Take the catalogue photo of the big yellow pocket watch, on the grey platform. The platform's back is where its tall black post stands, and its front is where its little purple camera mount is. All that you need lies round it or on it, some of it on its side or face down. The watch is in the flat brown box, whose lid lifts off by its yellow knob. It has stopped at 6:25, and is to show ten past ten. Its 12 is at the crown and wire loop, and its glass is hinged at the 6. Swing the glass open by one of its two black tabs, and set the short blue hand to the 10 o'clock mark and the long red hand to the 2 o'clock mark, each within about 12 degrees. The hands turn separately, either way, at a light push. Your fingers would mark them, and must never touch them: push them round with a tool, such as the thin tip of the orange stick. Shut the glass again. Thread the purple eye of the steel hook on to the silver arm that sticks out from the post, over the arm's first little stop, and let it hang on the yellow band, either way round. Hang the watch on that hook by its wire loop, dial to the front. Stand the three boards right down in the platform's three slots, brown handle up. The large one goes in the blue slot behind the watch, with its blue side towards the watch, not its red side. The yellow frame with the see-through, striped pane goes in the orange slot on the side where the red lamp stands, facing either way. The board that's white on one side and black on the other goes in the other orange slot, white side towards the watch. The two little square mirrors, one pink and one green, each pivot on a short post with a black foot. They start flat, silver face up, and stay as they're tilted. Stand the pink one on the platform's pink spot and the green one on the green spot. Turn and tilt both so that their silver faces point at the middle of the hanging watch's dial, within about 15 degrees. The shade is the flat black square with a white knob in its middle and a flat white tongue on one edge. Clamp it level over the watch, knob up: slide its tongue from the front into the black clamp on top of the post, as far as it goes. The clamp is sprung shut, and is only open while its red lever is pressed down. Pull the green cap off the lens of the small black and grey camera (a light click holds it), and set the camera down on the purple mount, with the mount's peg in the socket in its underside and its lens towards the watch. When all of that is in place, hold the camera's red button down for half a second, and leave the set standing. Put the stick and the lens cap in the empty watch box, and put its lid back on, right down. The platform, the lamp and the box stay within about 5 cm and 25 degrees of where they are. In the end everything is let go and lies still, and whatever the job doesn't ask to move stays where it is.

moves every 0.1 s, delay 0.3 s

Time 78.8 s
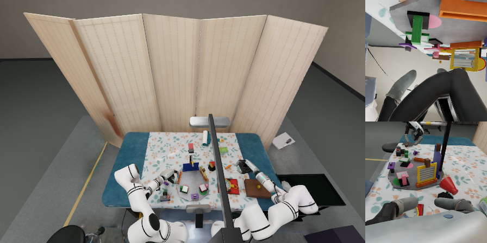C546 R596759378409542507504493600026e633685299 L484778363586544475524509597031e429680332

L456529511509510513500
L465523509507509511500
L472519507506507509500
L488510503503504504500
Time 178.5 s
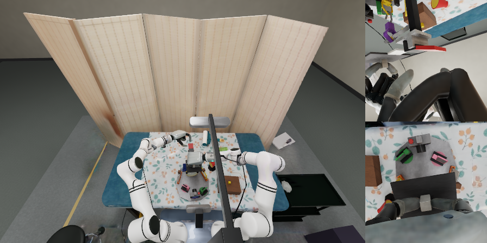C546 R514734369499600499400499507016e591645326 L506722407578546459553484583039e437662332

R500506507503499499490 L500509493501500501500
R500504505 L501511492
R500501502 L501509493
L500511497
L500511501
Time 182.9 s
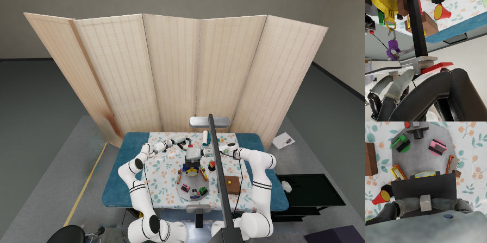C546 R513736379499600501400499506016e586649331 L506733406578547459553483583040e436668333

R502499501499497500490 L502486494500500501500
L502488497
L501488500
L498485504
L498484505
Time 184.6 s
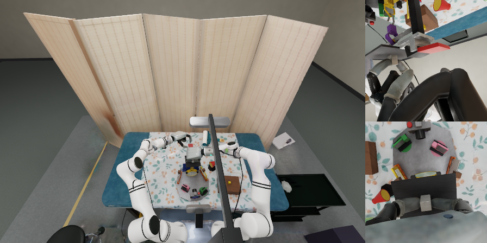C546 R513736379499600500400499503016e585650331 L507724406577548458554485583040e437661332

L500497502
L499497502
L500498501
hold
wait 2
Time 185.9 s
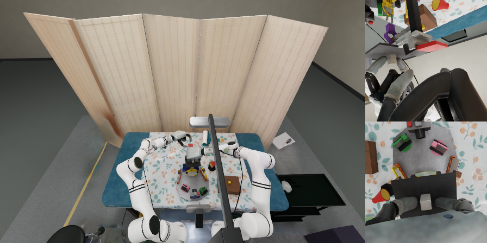C546 R513735380499600501400499503030e585650331 L507723407578548459554484583040e437661332

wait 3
R500491500
R500482500
R507476497 L503500485499503499500
R515474495502498499500 L506499470498507498500
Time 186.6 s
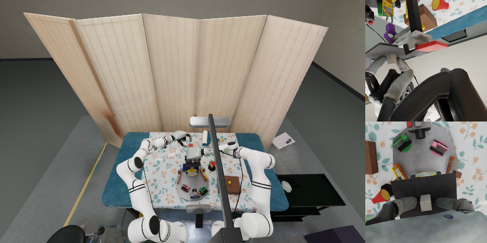C546 R513735380499600500400499504031e585649331 L507723407578548459554484583040e437661331

R531477490503497498500 L509499456496510497500
R543481486503496498500 L510498450496511496500
R553490484502498499500 L511498446496512496500
R555495484502500499500 L511498446496512496500
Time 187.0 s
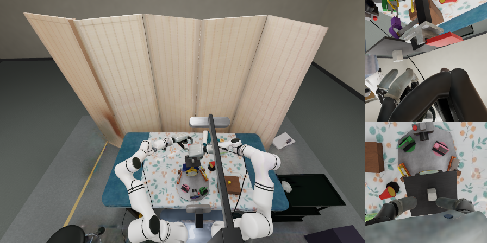C546 R518725378500600502400499502031e588644326 L509723398575546453559484579040e435659330

R555504483 L511498446496512496500
R554508483500502500500 L511498446496511496500
R554513482498504501500 L511498446496511496500
R553515483498504501500 L512498446495512496500
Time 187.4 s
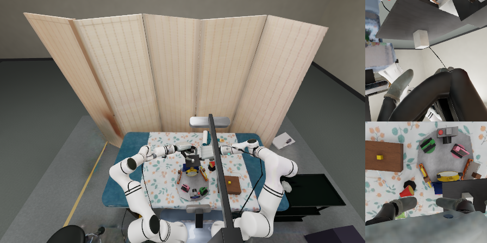C546 R539721373501600506400501500031e597639318 L514722376568539438571485569040e432656327

R553517484498503500500 L512499446496512497500
R553518485498503500500 L511500446497512497500
R552522486 L511513451498507501500
R551525486 L511526458501502505500
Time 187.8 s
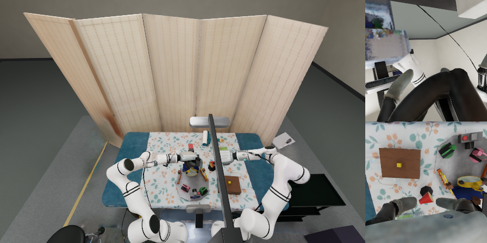C546 R560726367500600505400500504031e606642314 L520722354559532426581484557040e430655325

R549528487497500500500 L507536476503496510500
R547530488497499500500 L504540493504491512500
R537527491498498500500 L501537502504489511500
R529522492 L501530502502490509500
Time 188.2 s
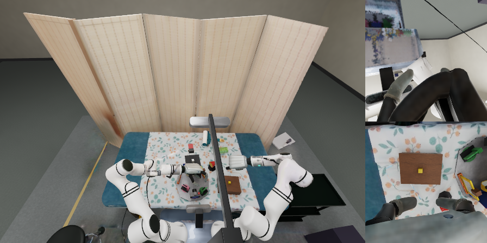C546 R582735363500600504400500506031e613650314 L525729336551537422586486550040e428656325

R514512496 L501526502501491508500
R503504498 L502525502500491507500
L502529504502490509500
L501533507504489510500
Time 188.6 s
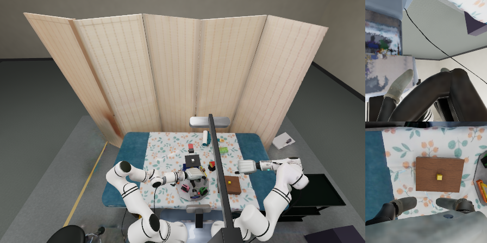C546 R596745360500600501400500504031e619663317 L525744338553553434580494559040e427661326

L501539507506487512500
L501544508507487513500
L501540505506489512500
L501534506506490510500
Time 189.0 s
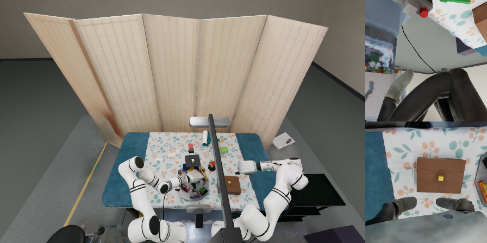C546 R597745360500600501400500504031e619664317 L526756342553565446571501570040e441663333

L501518503503494505500
L501505499
hold
hold
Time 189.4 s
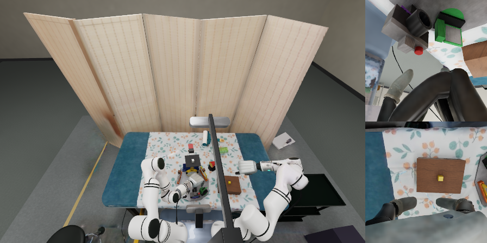C546 R596745360500600501400500504031e619664317 L526771344549577459559505580040e462672339

hold
L503506502
L505510503
L505510503
L503507501500501501500
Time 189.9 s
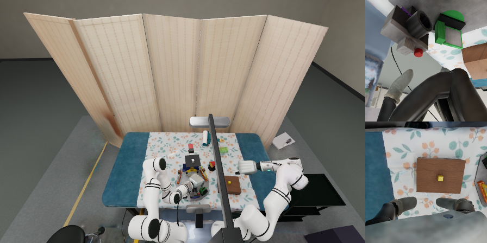C546 R596745360500600501400500504031e619664317 L526772345549577460559505581041e463673339

L502506501
L502506502
L502507502
L502507501
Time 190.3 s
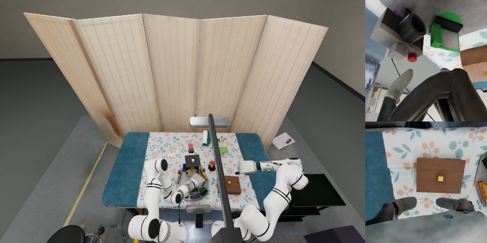C546 R596745360500600501400500504031e619664317 L528775346549578460559505581041e465676339

L501507500
L500505500
L499503500
hold
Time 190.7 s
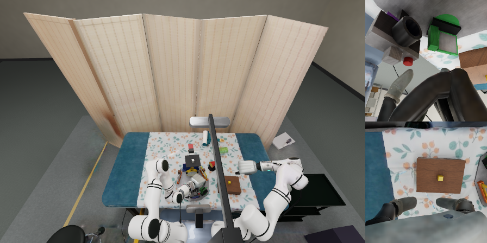C546 R596745360500600501400500504031e619664317 L529777346548578460559505580041e466677339

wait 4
L500502500
L500503500
L500504500
L500504500
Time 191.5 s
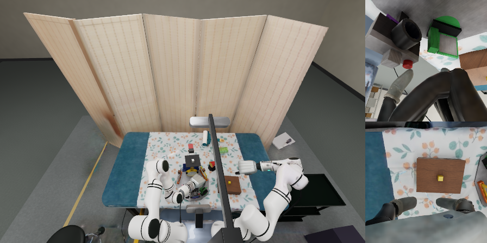C546 R596745360500600501400500504031e619664317 L529778346548578460559505580041e466678339

L500504500
L500503500
hold
hold
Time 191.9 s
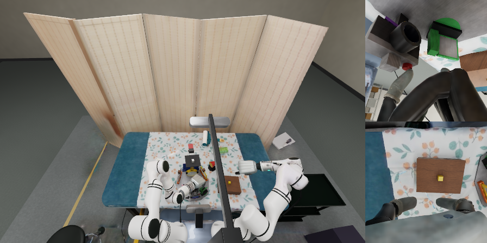C546 R596745360500600501400500504031e619664317 L529780346548578460559505580041e466680339

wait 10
L499500500
L500500500
hold
hold
hold
hold
hold
hold
hold
L498491499
L496483498
L488477499500501499500
L480476501499501498500
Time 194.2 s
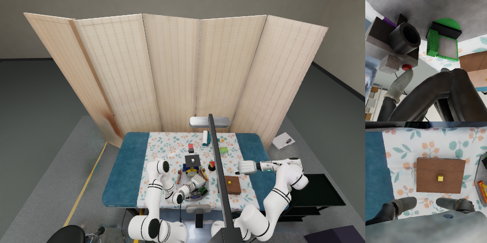C546 R596745360500600501400500504031e619664317 L529780346548578460559505580041e466679339

L462484509497502497500
L451490514496505496500
L445494517496504498500
L448494516497504498500
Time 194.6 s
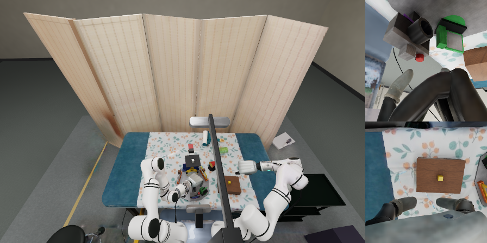C546 R596745360500600501400500504031e619664317 L522772345549576457561506579041e457672338

L452494512498504499500e446490473
L455495509500503500500
L459494506
L459494504
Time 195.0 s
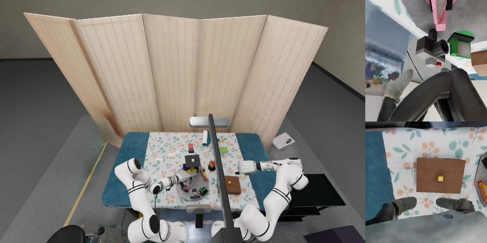C546 R596745360500600501400500504031e619664317 L502770349551569448565508576041e433665331

L453493500
L446491497503500502500
L443491494505499503500
L444490492505498503500
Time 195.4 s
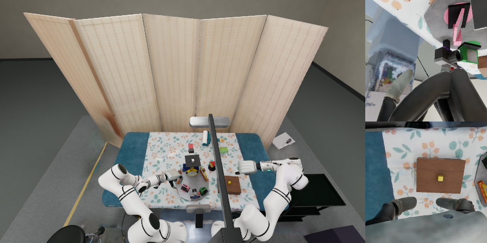C546 R596745360500600501400500504031e619664317 L485768350551568447566509575041e420662321

L444490491505497503500
L443489491505497503500
L444490490504497502500
L446490490504498503500
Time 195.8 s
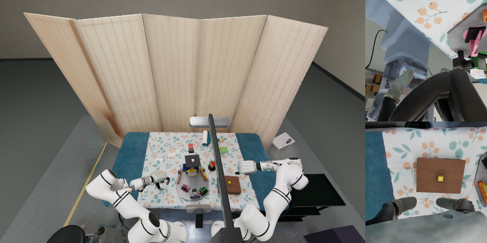C546 R596745360500600501400500504031e619664317 L462765346549572451564508577041e414657312

L461492492504498502500
L474494496503499501500e493500488
L484496497
L488496499
